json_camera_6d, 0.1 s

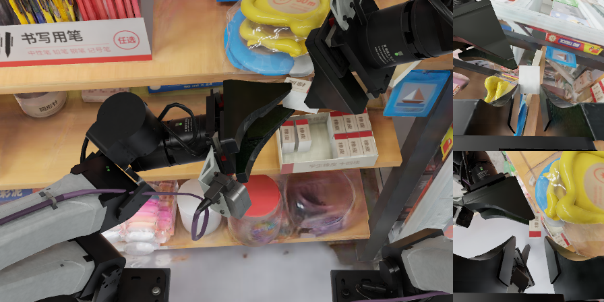R 109 -79 650, -68 9 73, 43 -75 50, 47. L 71 -60 698, 97 -16 -16, 23 63 74, 31. Camera 853, -3 -51 -86
{"right": {"position": [0.109, -0.079, 0.650], "rotation": [-0.591, -0.653, -0.474, 0.433, -0.752, 0.497], "gripper": 0.047}, "left": {"position": [0.071, -0.060, 0.698], "rotation": [0.019, 0.755, -0.655, 0.226, 0.635, 0.739], "gripper": 0.031}}

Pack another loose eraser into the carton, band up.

{"right": {"position": [0.098, -0.087, 0.673], "rotation": [-0.586, -0.666, -0.462, 0.466, -0.743, 0.480], "gripper": 0.048}, "left": {"position": [0.071, -0.060, 0.698], "rotation": [0.019, 0.755, -0.655, 0.226, 0.635, 0.739], "gripper": 0.020}}
